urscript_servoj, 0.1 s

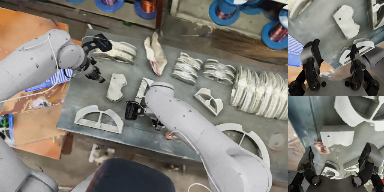R joints 44 -93 -44 -87 20 -34 53, 386 4 187, 1 -4 -100, 97 24 0, 110. L joints 113 58 -98 -98 -53 -17 -45, 432 281 252, 11 -23 -97, -43 -89 16, 67. Camera 200 -4 1213, 22 9 -97, 37 -93 0
servoj([0.7632, -1.6291, -0.7626, -1.5106, 0.3494, -0.5895, 0.9199]) # right
rq_move(22) # right
servoj([1.9720, 1.0160, -1.7186, -1.7179, -0.9218, -0.2946, -0.7814]) # left
rq_move(113) # left

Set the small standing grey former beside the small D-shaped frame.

servoj([0.7569, -1.6301, -0.7651, -1.5135, 0.3393, -0.5841, 0.9112]) # right
rq_move(20) # right
rq_move(111) # left
